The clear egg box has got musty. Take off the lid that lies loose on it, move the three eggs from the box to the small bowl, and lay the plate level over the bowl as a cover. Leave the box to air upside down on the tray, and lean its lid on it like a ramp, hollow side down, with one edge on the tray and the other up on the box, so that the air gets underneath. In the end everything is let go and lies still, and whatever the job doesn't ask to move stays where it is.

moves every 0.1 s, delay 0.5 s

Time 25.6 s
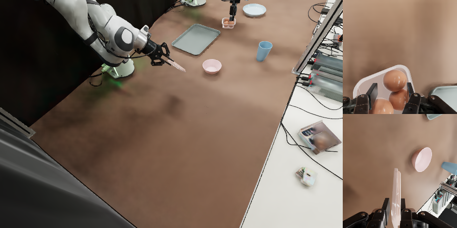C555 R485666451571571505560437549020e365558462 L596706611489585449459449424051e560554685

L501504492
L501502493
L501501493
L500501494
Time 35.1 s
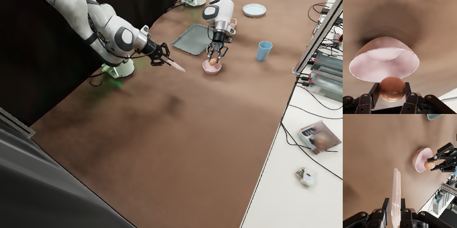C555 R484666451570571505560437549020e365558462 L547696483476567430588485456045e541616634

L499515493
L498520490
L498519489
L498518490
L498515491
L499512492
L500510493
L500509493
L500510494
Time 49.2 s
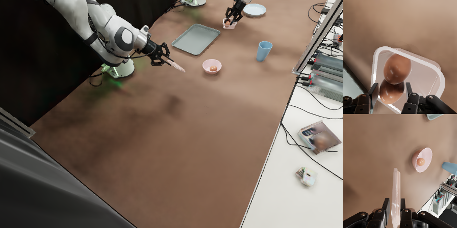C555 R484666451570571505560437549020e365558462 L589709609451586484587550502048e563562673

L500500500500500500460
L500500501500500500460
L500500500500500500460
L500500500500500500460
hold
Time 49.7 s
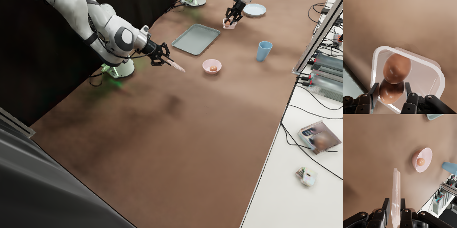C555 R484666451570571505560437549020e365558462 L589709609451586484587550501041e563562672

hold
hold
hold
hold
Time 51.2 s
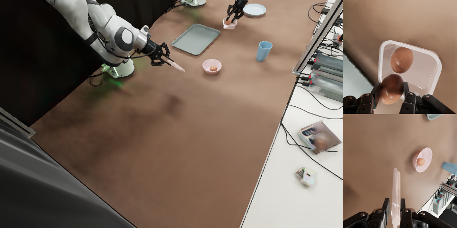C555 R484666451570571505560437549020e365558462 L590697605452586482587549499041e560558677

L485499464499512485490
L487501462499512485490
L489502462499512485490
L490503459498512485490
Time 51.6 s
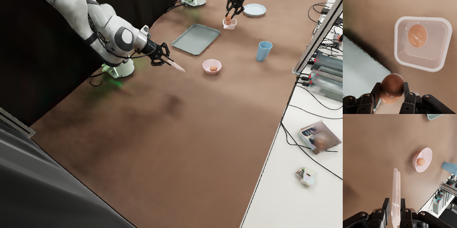C555 R484666451570571505560437549020e365558462 L584689595458589483591540486041e555555680

L489503457498513484490
L490503459498512485490
L489502457498512485490
L488501456497512485490
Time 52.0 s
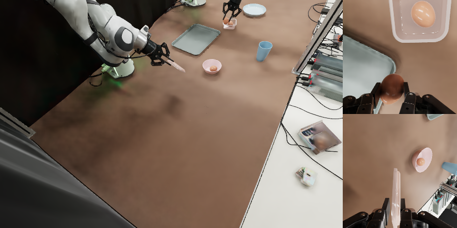C555 R484666451570571505560437549020e365558462 L579688583468593483592527472041e552556677

L489501457497511485490
L488501455497511485490
L488501454496512484490
L489500455496511485490
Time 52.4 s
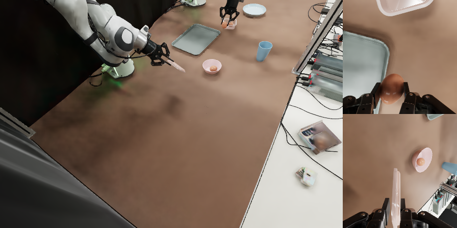C555 R484666451570571505560437549020e365558462 L575689571478596483590513458040e549559672

L489500454496511485490
L489500452496512484490
L491500454496511484490
L491500452495511484490
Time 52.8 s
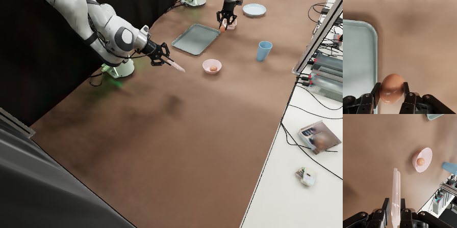C555 R484666451570571505560437549020e365558462 L570689559489598481584499446040e546562666

L490500451495511484490
L491499452495511484490
L490498451495511484490
L490498449494511484490
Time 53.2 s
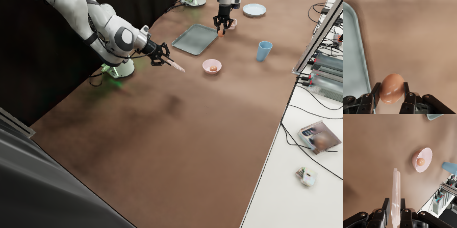C555 R484666451570571505560437549020e365558462 L565690546498597477575486436040e542567660

L491497451494511484490
L490498449494511484490
L490498448494512483490
L491497449494511484490
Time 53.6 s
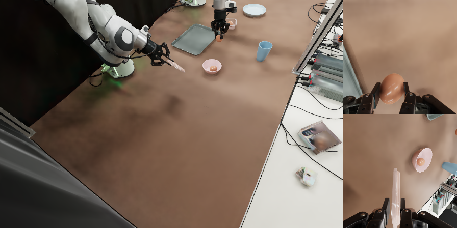C555 R484666451570571505560437549020e365558462 L561691534507596472564474427040e538573654

L490498448493512484490
L490500448493512484490
L491500451493512484490
L496499462494509487490
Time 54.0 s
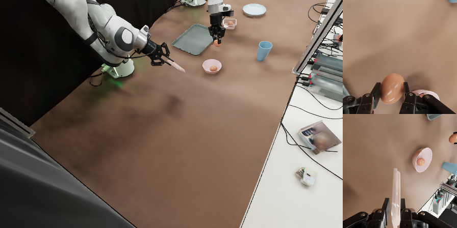C555 R484666451570571505560437549020e365558462 L556691521515593467550464421040e533581648

L497500466495508488490
L499500471495508489490
L500499473496507489490
L500498476496507490490
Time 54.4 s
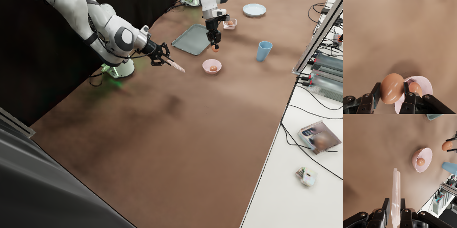C555 R484666451570571505560437549020e365558462 L552692508522589460535455418040e530589643

L500497478496506491490
L500496480496505492490
L501496482497504492490
L501496483497504492490
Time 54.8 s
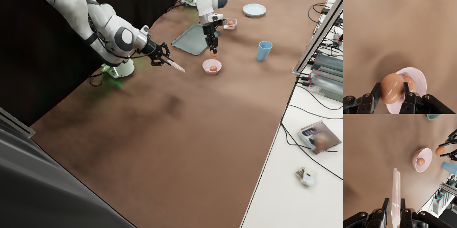C555 R484666451570571505560437549020e365558462 L550695501525586456526450417040e528597640

L501496484497504492490
L502495486497503493490
L503494488498503494490
L504493491498502495490
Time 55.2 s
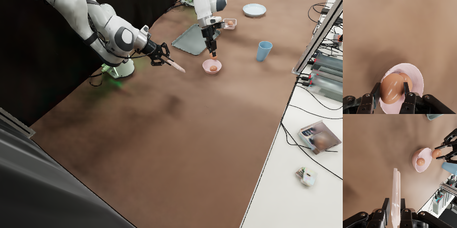C555 R484666451570571505560437549020e365558462 L549696497526584453520447417040e527602638

L504492492498501495490
L505492493498501495490
L505492494498501495490
L504493495498500497490
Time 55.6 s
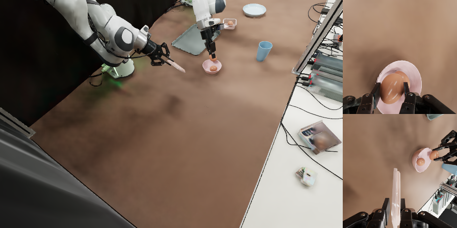C555 R484666451570571505560437549020e365558462 L548697495527583451517446417040e527605637

L502496497
L501498499
hold
hold
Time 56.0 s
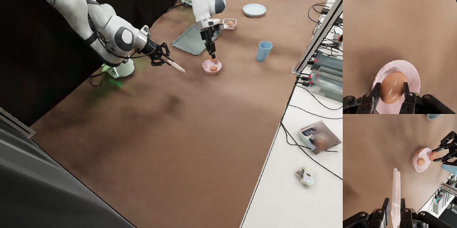C555 R484666451570571505560437549020e365558462 L549696494529582450514445417040e527606637

hold
hold
hold
hold
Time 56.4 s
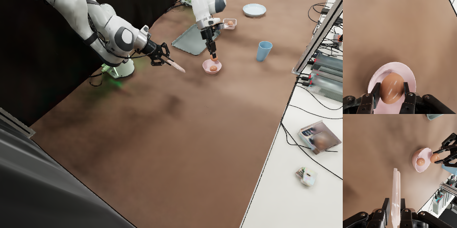C555 R484666451570571505560437549020e365558462 L549695493530581450513444418040e527606637

L502504497
L503507494
L504509492
L504508491
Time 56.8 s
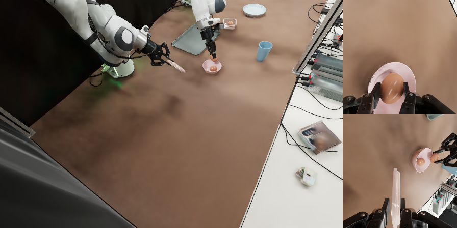C555 R484666451570571505560437549020e365558462 L549695493530581449514444418040e527607637

L505509492
L505509494
L504509495
L504510495
L503508496
L503506497
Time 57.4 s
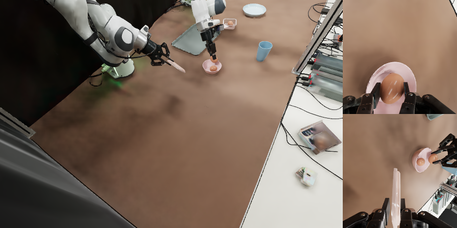C555 R484666451570571505560437549020e365558462 L550697491531580449513443419040e528609636

L503503498
L503501499
L502500500
hold
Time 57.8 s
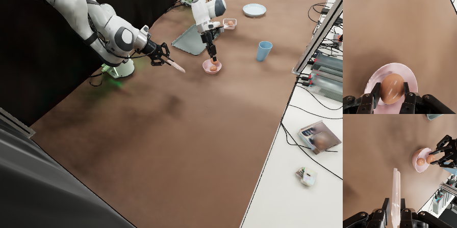C555 R484666451570571505560437549020e365558462 L550700490531580448512443419040e528612636

L499501501
L498502501
L498502501
L498501501
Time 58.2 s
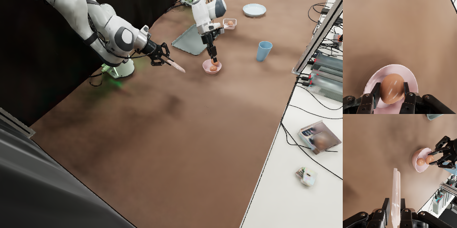C555 R484666451570571505560437549020e365558462 L551700490531580449513443419040e529614635

hold
hold
hold
L500500500501501499514
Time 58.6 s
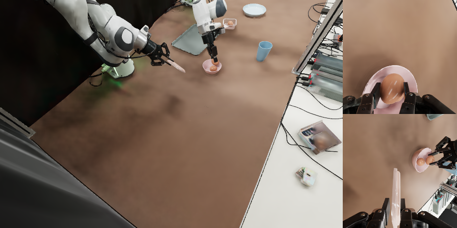C555 R484666451570571505560437549020e365558462 L551700490531581449514444419040e530614635

L500500500501501499508
L500500500500501499508
hold
hold
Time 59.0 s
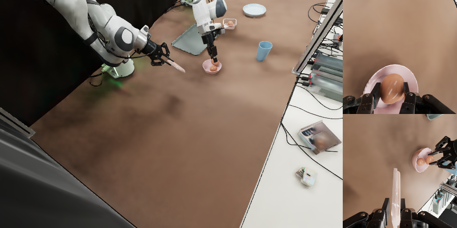C555 R484666451570571505560437549020e365558462 L551701490530581450514444419040e530614635

hold
hold
hold
hold
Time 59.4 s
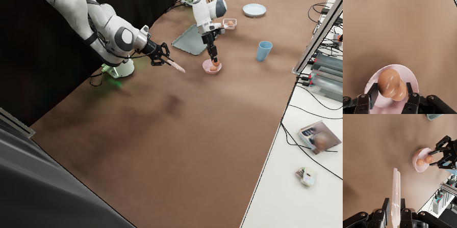C555 R484666451570571505560437549020e365558462 L551701490530581450513444418048e530614635

hold
hold
hold
hold
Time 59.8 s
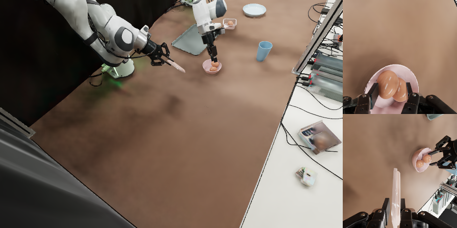C555 R484666451570571505560437549020e365558462 L551701490530581450513444418048e530614635

L498485504
L496471508
L500456521503499501500
L503446536507498502500
L511456551511497502500
L515472563515496503500
L516489570517496503500
L510499561515497503500
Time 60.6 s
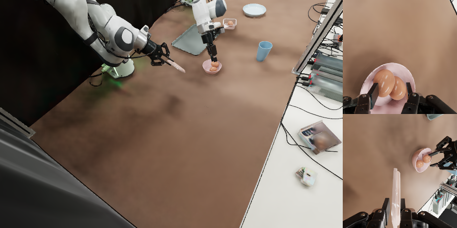C555 R484666451570571505560437549020e365558462 L550696489530580448512442419048e529610636

L507503560514498504500
L505503560514498504500
L506501563515498505500
L503498555513498505500
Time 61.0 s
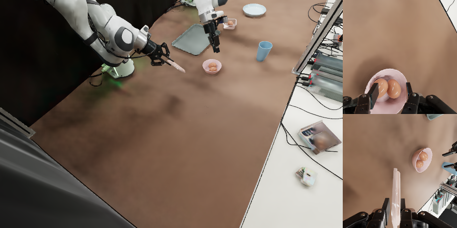C555 R484666451570571505560437549020e365558462 L555685498531583454514448416048e529597640

L504496556513498505500
L505495558514499505500
L507496562515499505500
L504496553512499505500
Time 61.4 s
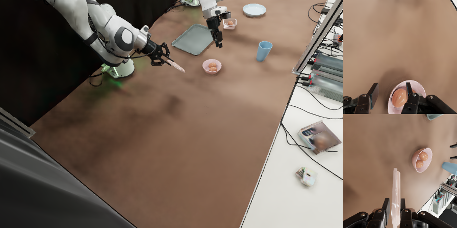C555 R484666451570571505560437549020e365558462 L560687510531588464518458411048e529588644

L504495554512499505500
L504496556513499505500
L506496561514498506500
L503495551512499505500
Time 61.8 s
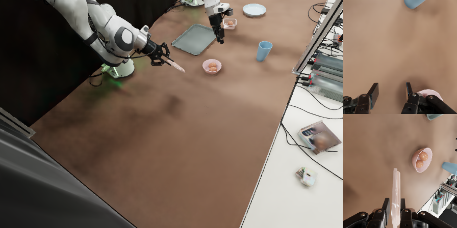C555 R484666451570571505560437549020e365558462 L564687523530592475520468407048e530581648

L504494553512499505500
L504494555512499505500
L505495559513498506500
L502494551511499505500
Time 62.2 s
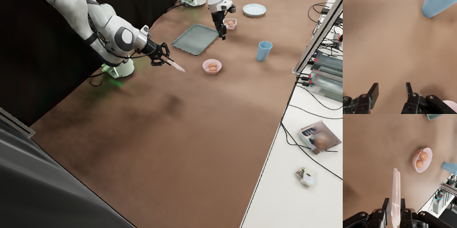C555 R484666451570571505560437549020e365558462 L568687534529595485523478405048e532576652

L503493552511499505500
L504493554512499505500
L505494559513499505500
L503493550511499505500
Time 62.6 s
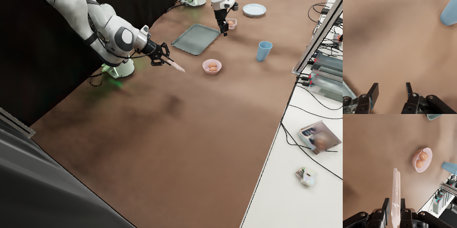C555 R484666451570571505560437549020e365558462 L572688546527596495526488404048e534572655

L504492551511499505500
L505492553512499505500
L507492558513498505500
L504492549510499505500
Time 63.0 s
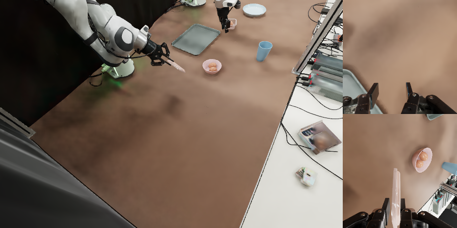C555 R484666451570571505560437549020e365558462 L575688558525597506528498404048e536569658

L505492550510499504500
L506492553511499504500
L508492558513498504500
L506491549510499504500
